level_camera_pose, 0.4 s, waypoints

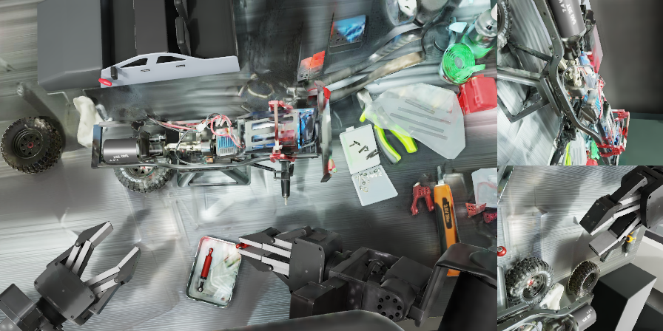R -41 712 56, -85 43 29, 8 -44 89, 11. L -236 734 62, 61 27 74, 77 -1 -64, 50. Camera 852, -6 97 23, 100 7 0
R490678264415543529508456589011 L441683265561527574577499436050

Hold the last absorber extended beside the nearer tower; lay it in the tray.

R484685259426567504464455582000 L441683265561526575577499437050
